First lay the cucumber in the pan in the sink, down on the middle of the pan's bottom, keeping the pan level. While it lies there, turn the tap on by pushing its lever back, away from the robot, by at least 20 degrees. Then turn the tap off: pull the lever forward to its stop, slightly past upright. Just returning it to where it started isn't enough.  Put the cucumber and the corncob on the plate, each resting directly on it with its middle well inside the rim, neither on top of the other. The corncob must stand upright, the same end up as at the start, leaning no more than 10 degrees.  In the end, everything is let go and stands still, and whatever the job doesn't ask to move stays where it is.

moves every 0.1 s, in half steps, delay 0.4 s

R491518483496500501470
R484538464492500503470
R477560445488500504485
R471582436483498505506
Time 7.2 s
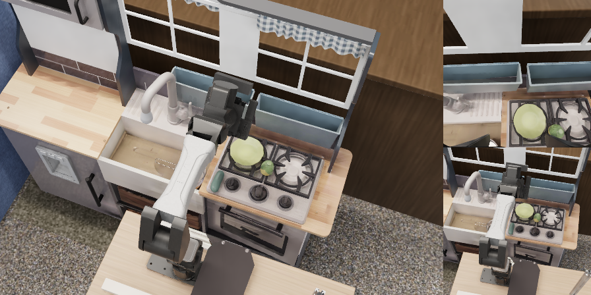C559 R509805455528566570593501463074

R472586442481498505500
R470586442481498507500
R469586438481498507500
R472582440481498505500
R470580442481498505500
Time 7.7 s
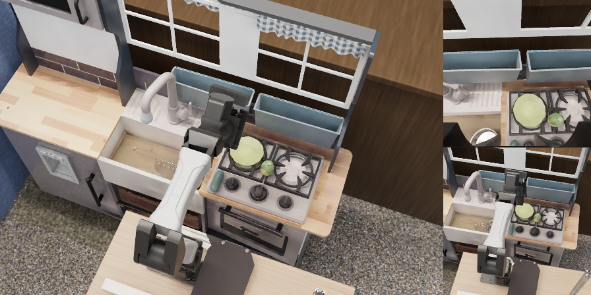C559 R506810447527567569593501463043

R473576446481498505500
R475574447481500505500
R480566453481500505500
R483558460483502505500
R486552464485502505500
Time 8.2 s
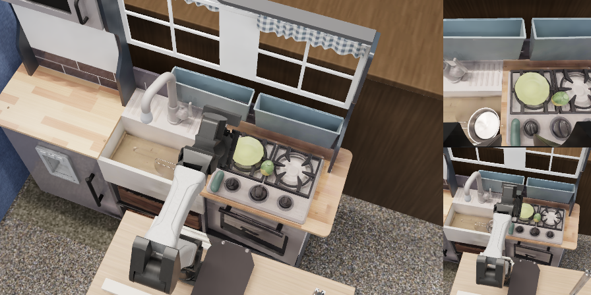C559 R501821438524572565594500465042

R486550466485502507500
R487548468485502507500
R487548470485502507500
R485548470487502506500
R485548470487500504500
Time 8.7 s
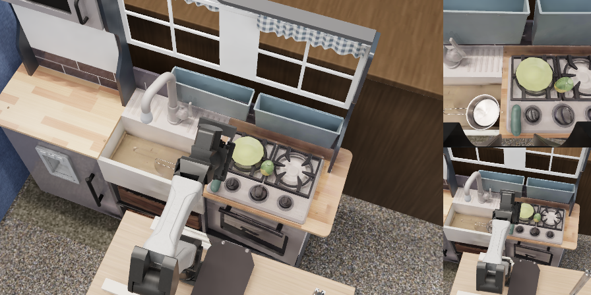C559 R498826432523575562594499466042

R485544472487500504500
R490540475487502504500
R492536477487502504500
R492536479487502504500
R492536479487502504500
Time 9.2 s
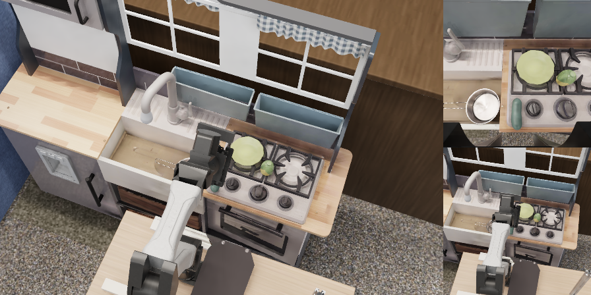C559 R497829430522576561594500466042

R493536481487502504500
R493536481487502504500
R495528485490502504500
R496516490494502503500
R497508496
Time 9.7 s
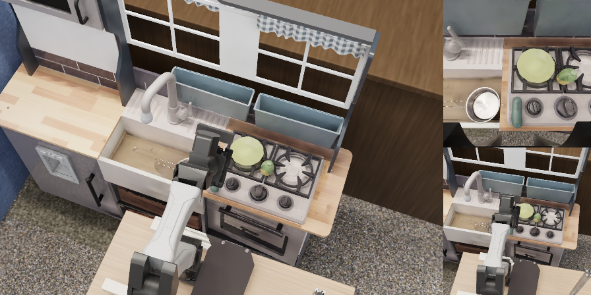C559 R497830429522576561594500466042

R500504498
hold
hold
hold
hold
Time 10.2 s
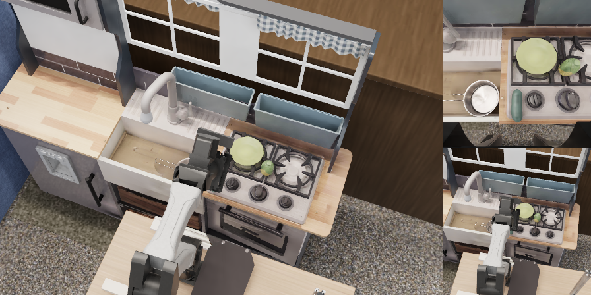C559 R496834427522579557594500465042

hold
R505522515500500500493
R511542529500500500493
R514560538
R514560534500502500500
R509546527
R507536519
R507530519
R506520513
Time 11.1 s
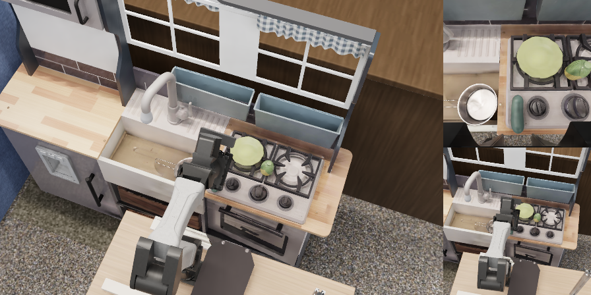C559 R497842432521580557594500465036

R505520507
R506516509
R506516509
R505512507
R505510507
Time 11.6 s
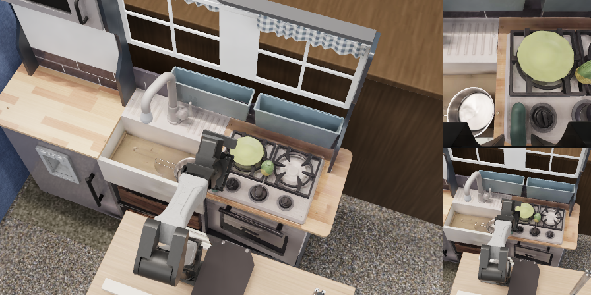C559 R498850435521580556594500465036

R504510510
R503512508
R505514507
R505508505
R503502506
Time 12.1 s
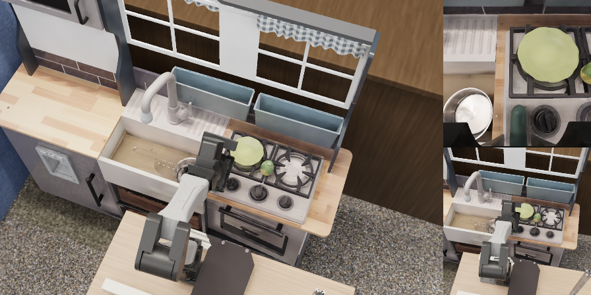C559 R499853435521580556594500465036

R503498506
R505496507
R505496507
R503496508
R503498506
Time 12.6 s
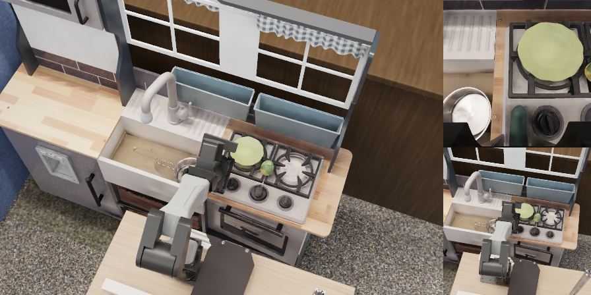C559 R499856435521580556594500465036

R503498504
hold
hold
hold
R502498500502500500477
R502498500502500500477
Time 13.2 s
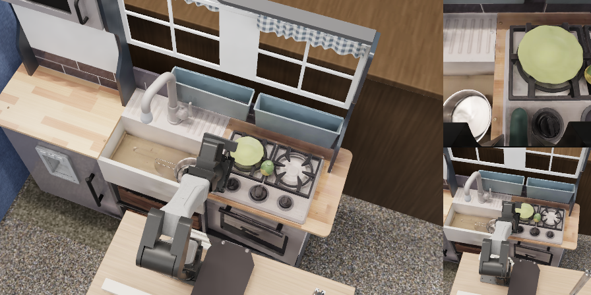C559 R499855436521580557594500465036

R502500500500500500490
R500500500500500500494
R500500500500500500494
R500500500500500500494
R496478501500500500504
R492456503
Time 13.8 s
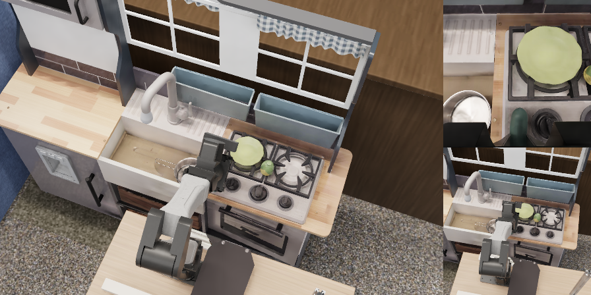C559 R499855436522579557594500465019

R469450523502496498500
R452446551510492496500
R456454552510494496500
R453476546506496499500
R449490545504498499500
R445492550504496499500
R457492548506500499500
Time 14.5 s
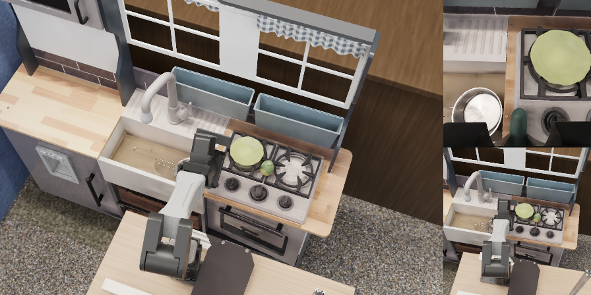C559 R495852437520581556595499468019

R469496544508502499500
R476500536508502499500
R483498529506502499500
R485500521
R489502518
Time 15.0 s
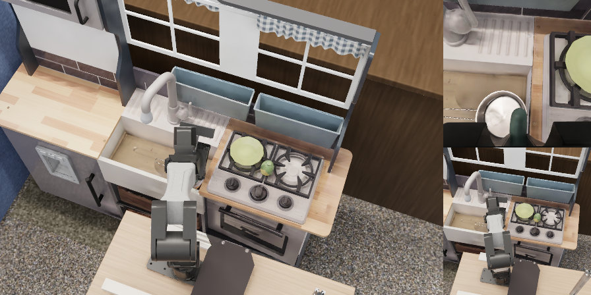C559 R484854444517581556596498473019

R488504516
R488508512
R487512508
R489516506
R490514502
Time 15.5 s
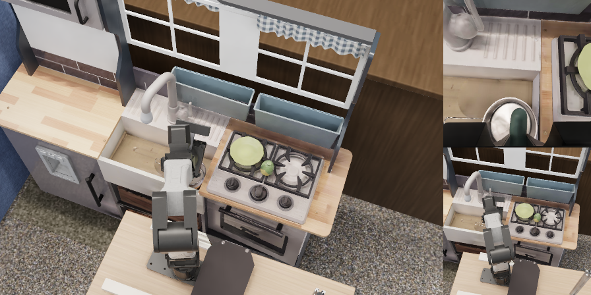C559 R482856447518580558596498472019

R491510497
R491506497
R494504499
R492504499
R494504499
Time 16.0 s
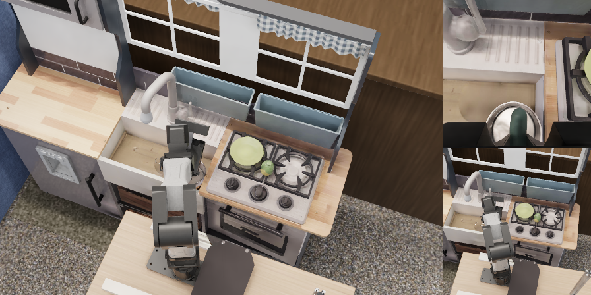C559 R481857449518579558596499471019

R494504499
hold
hold
hold
hold
R496510499
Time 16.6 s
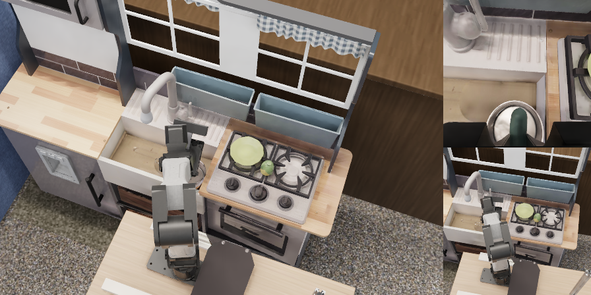C559 R480858449518579558596498472019

R490520500
R491530497
R493532497
R499522496
R500518498
R500516500
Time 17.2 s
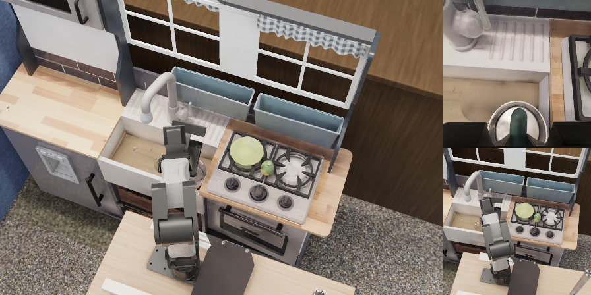C559 R479860449518579559596499472019

R500518500
R499514496
R500512498
R500512500
R500516500
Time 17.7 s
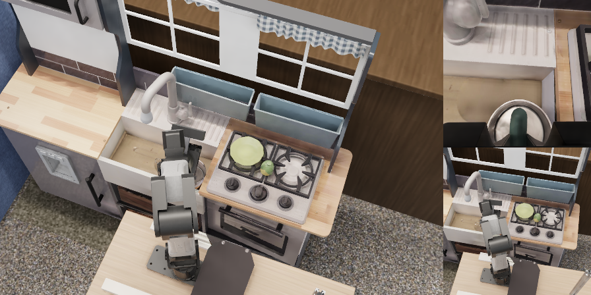C559 R478865449518579559596498472019

R502516498
R502510498
hold
hold
hold
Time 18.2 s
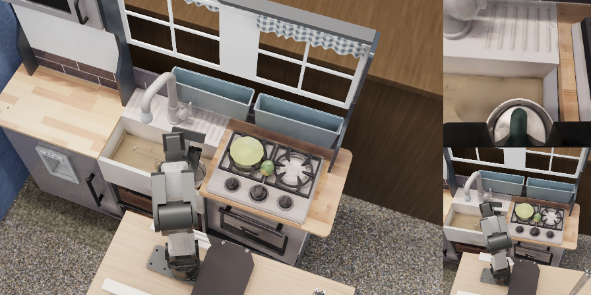C559 R478868449518579558596498472019

R500500502500500500518
R500500502500500500518
R500500502500500500511
hold
hold
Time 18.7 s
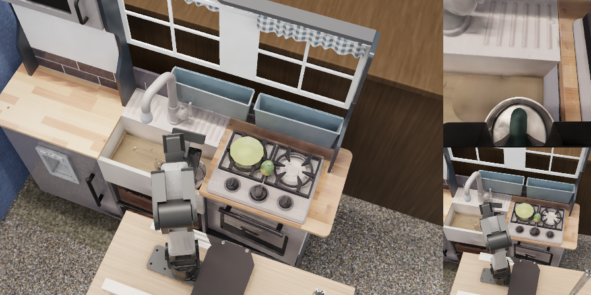C559 R478869449518579558596498472022

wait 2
R500472502510500498500
R500446502519500495500
R500422514531498493500
R500414522537496490500
R501428542539494489500
R502438560540490487500
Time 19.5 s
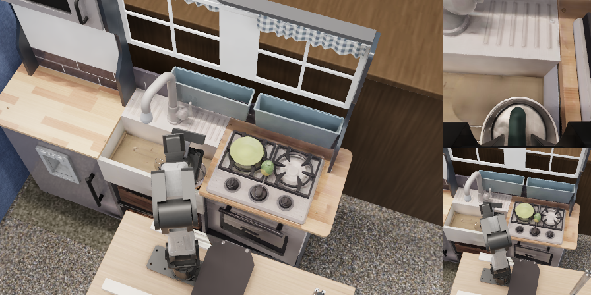C559 R478869449518579558596498472035

R503450566538488486500
R502464560532486485500
R504490536516488485500
R502494536514488488465
R500484551522486488465
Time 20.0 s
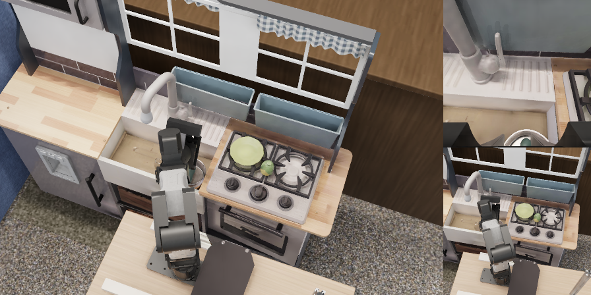C559 R478851461519555582597504475035

R501486542519488491480
R501488544518488489500
R499480553523486490500
R499484543517488491500
R500490536509490492500
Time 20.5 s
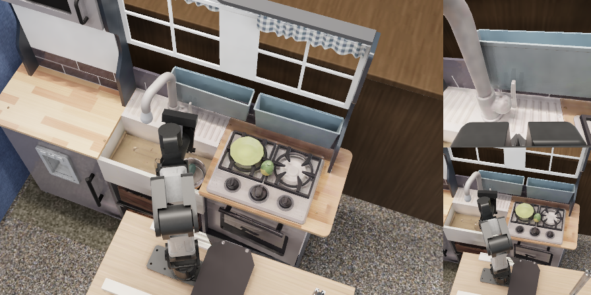C559 R478843474517533593598502481000

R501480540509490494500
R504474548510492496500
R506474548508494497500
R502476536506494497500
R502478534506496499500
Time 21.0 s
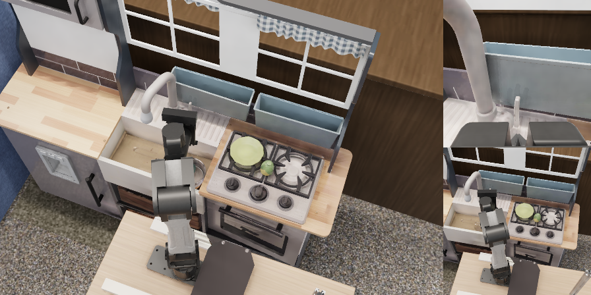C559 R478843481514522597599500486000

R504482534504496499500
R506484534
R504484526
R504484524
R504486526
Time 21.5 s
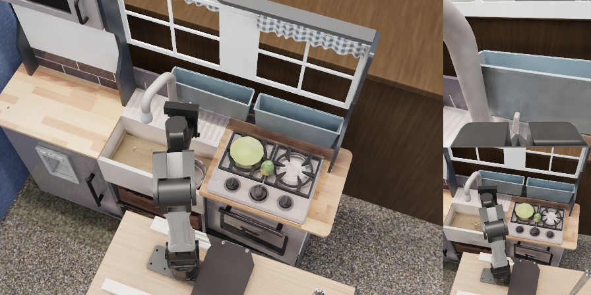C559 R479841487513520597599499487000

R505486530
R505486530
R504486524
R501486518
R500486514
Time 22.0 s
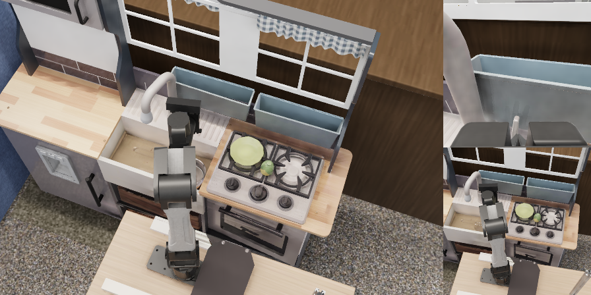C559 R480841490513519597599500487000

R500486514
R500488514
R498488512
R499494506
hold
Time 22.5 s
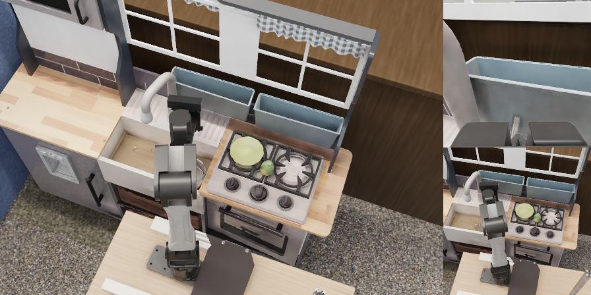C559 R481841492512519597599500488000

hold
hold
R500502500500500500519
R500500500500500500519
R500500500500500500516
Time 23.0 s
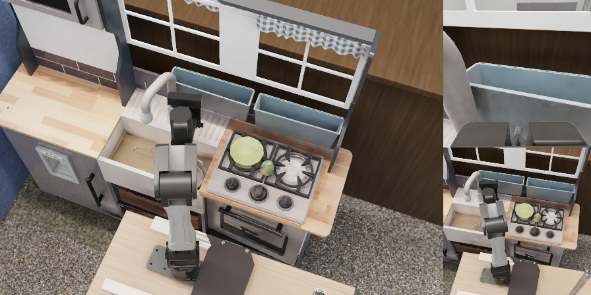C559 R481839494511518598599499489000

hold
hold
hold
hold
R500506502
